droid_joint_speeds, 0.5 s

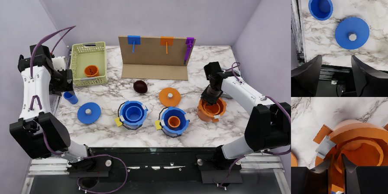R joints 8 89 61 -50 15 49, 286 -281 89, 22 -23 -95, -68 -73 2, 15. L joints 19 88 84 -67 4 11, 288 406 199, 33 6 -94, 14 -99 -1, 56. Camera -109 44 852, 49 -1 -87, -1 -100 0

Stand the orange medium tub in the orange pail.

[0.01, -0.02, 0.06, -0.08, 0.00, 0.01, 0.85, 0.00, 0.00, 0.00, 0.00, 0.00, 0.00, 0.37]
